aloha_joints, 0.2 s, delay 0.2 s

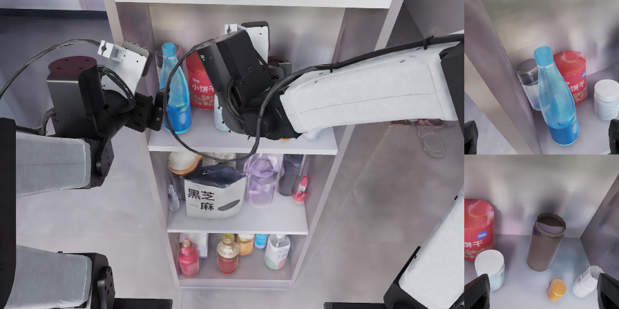R joints 46 94 53 5 51 17, 378 -13 -127, 92 -16 -37, -9 -98 19, 78. L joints 3 69 19 36 15 17, 359 193 -134, 95 -21 -24, -26 -94 -23, 94. Camera -156 36 283, 65 -1 -76, 1 -100 2
[0.045, 1.208, 0.329, 0.627, 0.253, 0.299, 0.96, 0.809, 1.638, 0.932, 0.092, 0.884, 0.296, 0.79]

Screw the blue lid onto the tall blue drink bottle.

[-0.186, 1.391, 0.283, 0.797, -0.191, 0.115, 0.96, 0.698, 1.344, 1.302, -0.528, 0.723, 0.370, 0.72]
